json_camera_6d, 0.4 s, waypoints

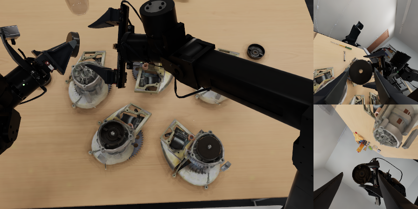R -144 -129 587, -92 -12 36, -8 99 12, 78. L -192 -127 577, 65 -69 32, 55 14 -82, 54. Camera 709, 1 -42 -91
{"right": {"position": [-0.144, -0.129, 0.587], "rotation": [0.372, -0.082, 0.925, -0.084, 0.989, 0.121], "gripper": 0.078}, "left": {"position": [-0.192, -0.127, 0.577], "rotation": [-0.519, -0.712, -0.472, 0.550, 0.145, -0.823], "gripper": 0.054}}

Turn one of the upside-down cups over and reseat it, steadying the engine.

{"right": {"position": [-0.175, -0.130, 0.580], "rotation": [0.377, -0.072, 0.923, -0.081, 0.991, 0.110], "gripper": 0.078}, "left": {"position": [-0.192, -0.127, 0.577], "rotation": [-0.518, -0.711, -0.475, 0.551, 0.147, -0.821], "gripper": 0.013}}
